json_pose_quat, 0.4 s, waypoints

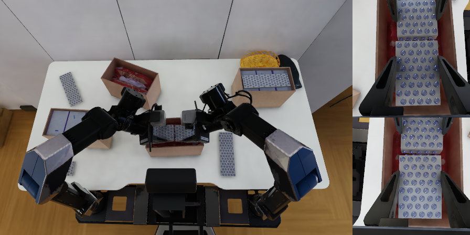R 228 -31 151, -4 71 -70, 100 6 0, 55. L 226 43 153, 3 -71 -70, -100 -5 0, 55. Camera -12 -16 861, 38 2 -92, 2 -100 -2
{"right": {"position": [0.228, -0.031, 0.151], "rotation": [0.281, -0.632, -0.672, -0.264], "gripper": 0.055}, "left": {"position": [0.226, 0.043, 0.153], "rotation": [0.267, 0.668, -0.636, 0.279], "gripper": 0.055}}

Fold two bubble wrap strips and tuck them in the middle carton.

{"right": {"position": [0.230, -0.032, 0.138], "rotation": [0.279, -0.634, -0.671, -0.263], "gripper": 0.044}, "left": {"position": [0.226, 0.045, 0.137], "rotation": [0.265, 0.671, -0.635, 0.276], "gripper": 0.044}}
